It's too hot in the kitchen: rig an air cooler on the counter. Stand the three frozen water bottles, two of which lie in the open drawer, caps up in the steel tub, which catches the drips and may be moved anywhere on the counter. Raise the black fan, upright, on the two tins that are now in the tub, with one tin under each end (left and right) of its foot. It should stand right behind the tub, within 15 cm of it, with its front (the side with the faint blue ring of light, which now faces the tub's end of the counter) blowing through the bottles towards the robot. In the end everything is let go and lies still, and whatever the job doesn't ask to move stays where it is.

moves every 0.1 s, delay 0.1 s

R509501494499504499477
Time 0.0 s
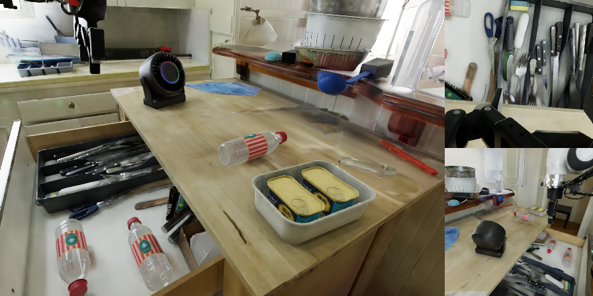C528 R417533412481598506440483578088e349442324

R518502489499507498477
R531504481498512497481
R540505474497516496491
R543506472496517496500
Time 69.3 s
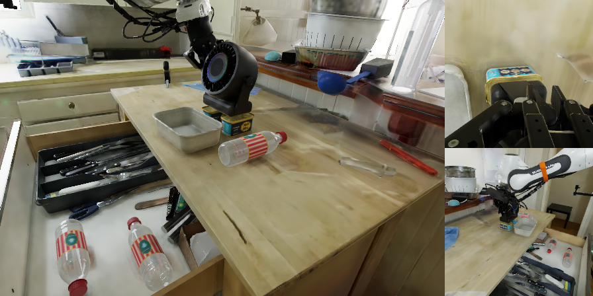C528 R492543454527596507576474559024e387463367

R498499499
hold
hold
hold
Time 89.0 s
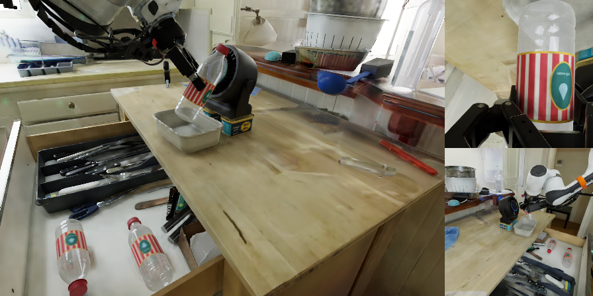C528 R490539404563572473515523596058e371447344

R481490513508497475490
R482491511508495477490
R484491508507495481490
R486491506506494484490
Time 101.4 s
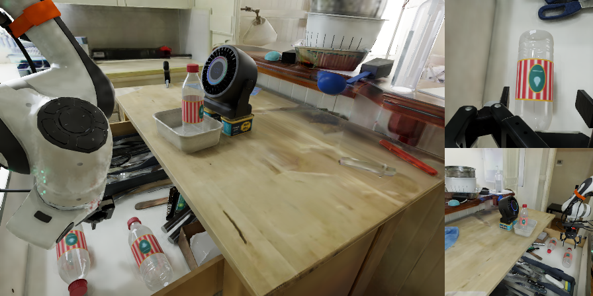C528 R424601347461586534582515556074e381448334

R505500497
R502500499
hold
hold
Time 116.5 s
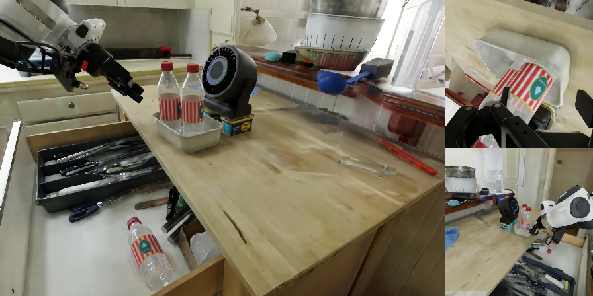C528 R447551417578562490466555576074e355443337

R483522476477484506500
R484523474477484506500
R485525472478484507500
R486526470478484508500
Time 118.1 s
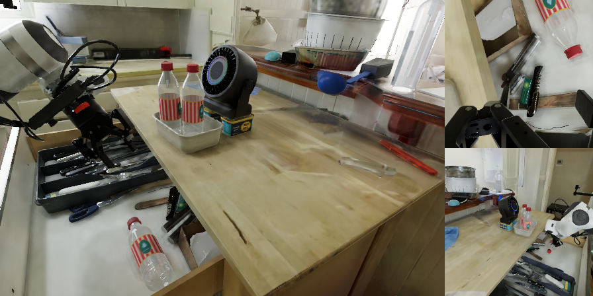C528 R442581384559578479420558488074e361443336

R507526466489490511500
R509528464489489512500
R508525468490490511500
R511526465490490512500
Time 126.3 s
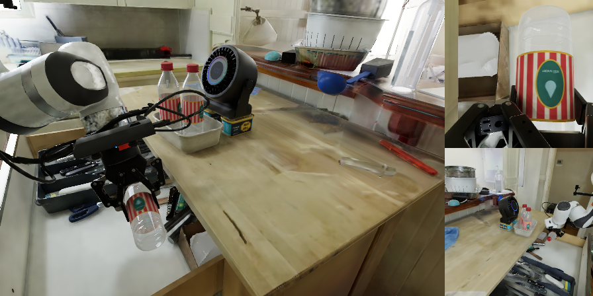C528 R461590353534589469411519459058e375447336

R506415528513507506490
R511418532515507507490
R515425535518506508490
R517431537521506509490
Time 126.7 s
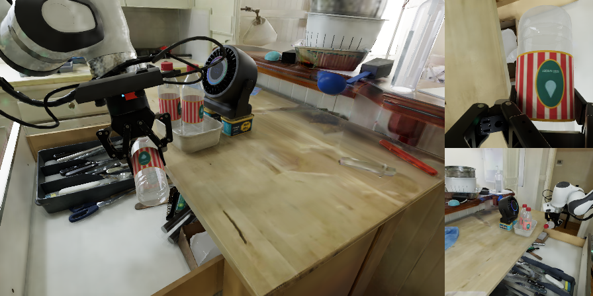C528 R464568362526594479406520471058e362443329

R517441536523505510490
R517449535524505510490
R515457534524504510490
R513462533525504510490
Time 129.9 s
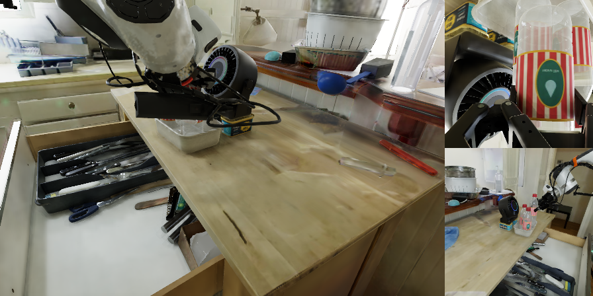C528 R478537402502550587400500502058e374446333

R498501501
R498501501
hold
hold
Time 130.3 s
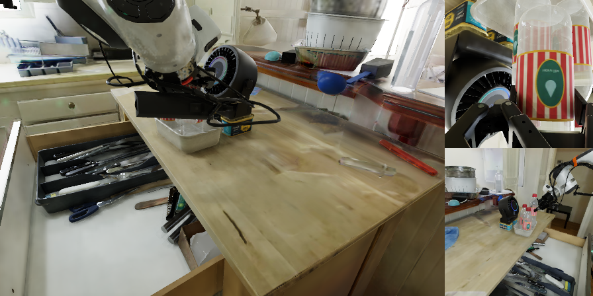C528 R478537402501550587400500502058e374446333

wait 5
R502509501
R504518502
R506527503
R507533504
R507529503
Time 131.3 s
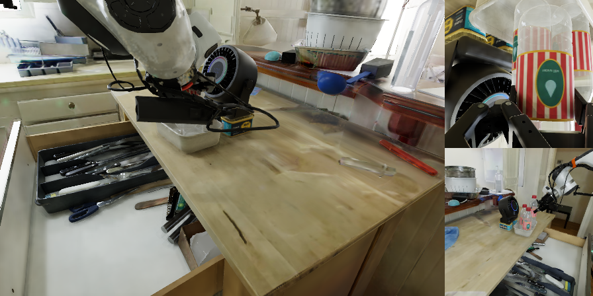C528 R478541403501550587400499502058e375446334

R506526502
R505521501
R505517501
R504514501
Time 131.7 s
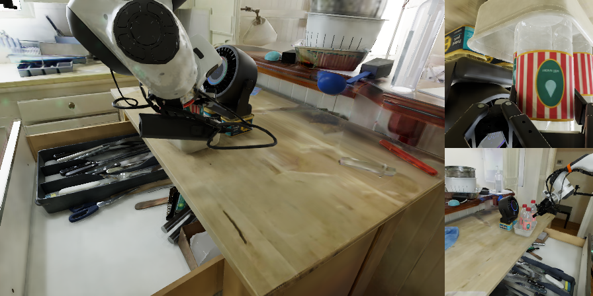C528 R479549403501551586400498502058e379448337

R504510501
R503509501
R503509501
R503510501
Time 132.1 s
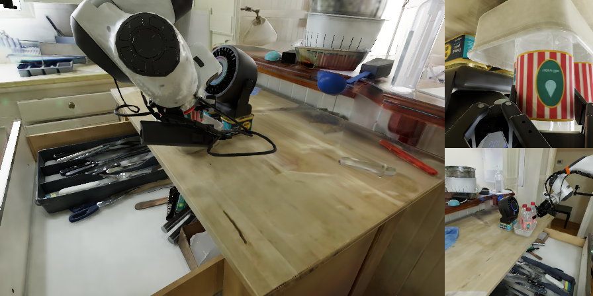C528 R479552403501551586400499503058e381449339

R503511501
R503510500
R502507500
R502504501
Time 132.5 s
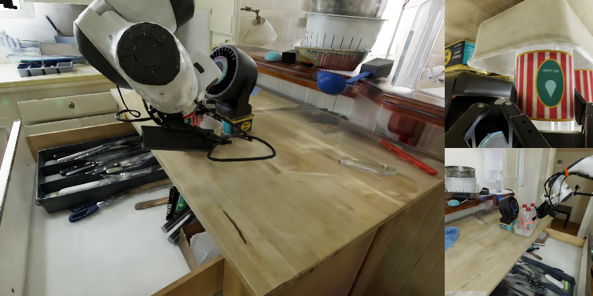C528 R479554403502551586400499503058e382449340

R502503501
R502503501
R502503501
R502503501
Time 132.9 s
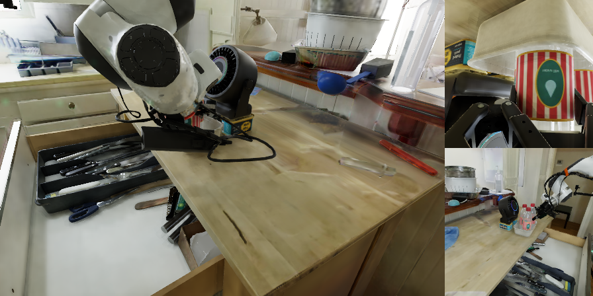C528 R479554403502550586400499503058e382450340

R502503500
R502503500
R502503500
R502503500
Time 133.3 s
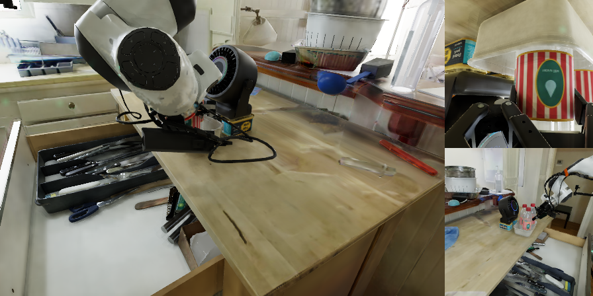C528 R479554403502550587400499502058e382450340

R502503500
R501503500
R501503499
R500503499
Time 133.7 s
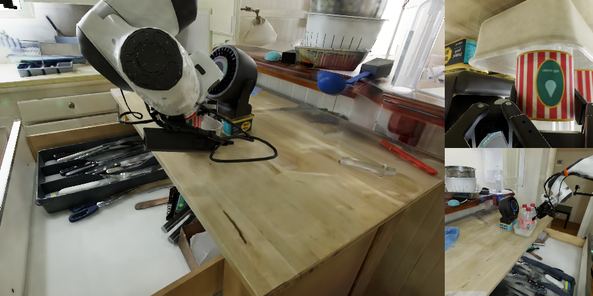C528 R480554403501550587400500502058e383450340

R500503499500501500522
R500502499500501500522
R500502499500501500522
R499501499499500500515
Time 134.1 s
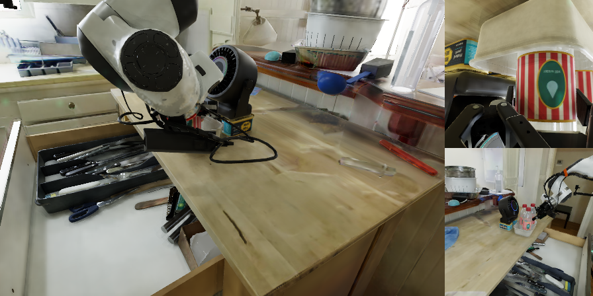C528 R480555403502550587400499502070e383450340

R499495491500500499505
R499489484
R499480469
R496471457
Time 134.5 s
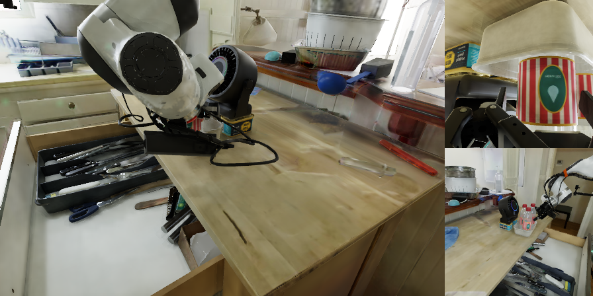C528 R481555402503550587400500503080e383450340

R492458451
R489449449
R487444457
R485443464
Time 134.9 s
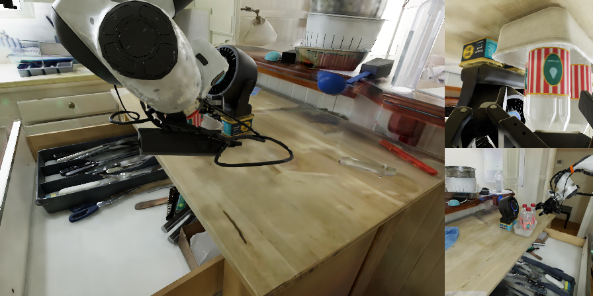C528 R483546388504550587400502503080e380448334

R485453475500499503500
R485463483499499503500
R487478490499499504500
R487488495499498504500
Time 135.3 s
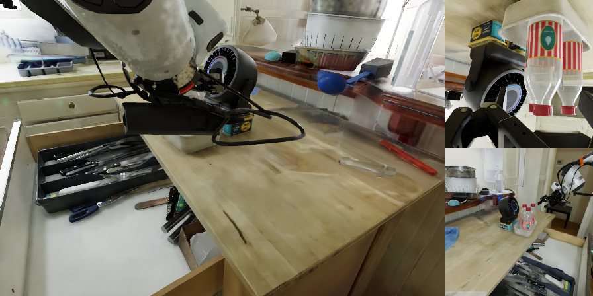C528 R482533380505549587400503504080e373445327

R488495497499498504500
R489498497499498504500
R490498496499499504500
R490498496499499503500
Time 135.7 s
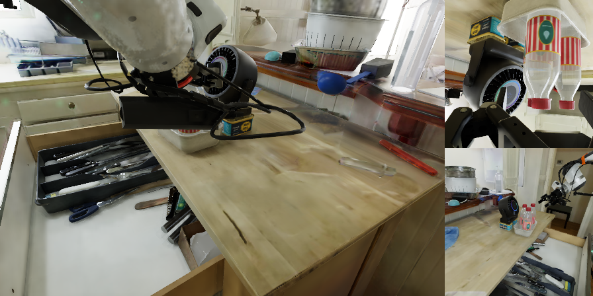C528 R481532380504549587400502504080e371445326

R492497497
R493496498
R495496499
R496498500
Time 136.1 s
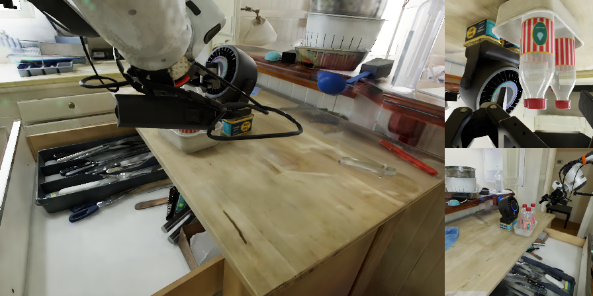C528 R480531379503550587400500503080e371445326

R497500501
R498502501
R499502501
hold
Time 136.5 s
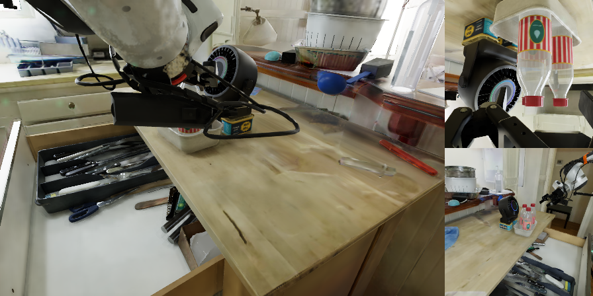C528 R479531379502549587400500503080e370445325

hold
R502500500
R502500500
R502500500
R502500500
R502500500
R502500500
R502501500
R502501500
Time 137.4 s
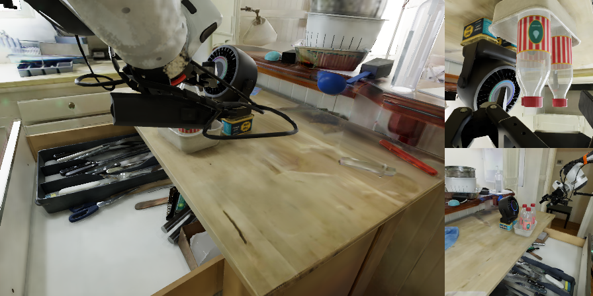C528 R479531379502549587400500503080e370445325

hold
hold
hold
hold
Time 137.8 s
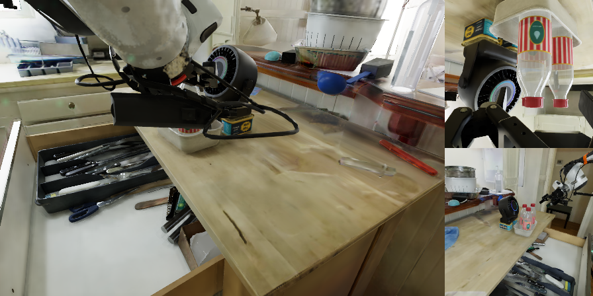C528 R479531379503550587400500503080e370445325

hold
hold
hold
hold
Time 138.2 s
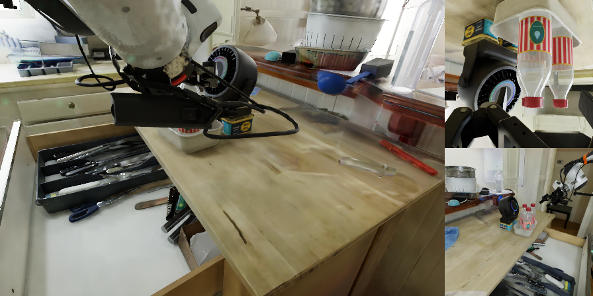C528 R479531379503550587400500503080e370445325

done
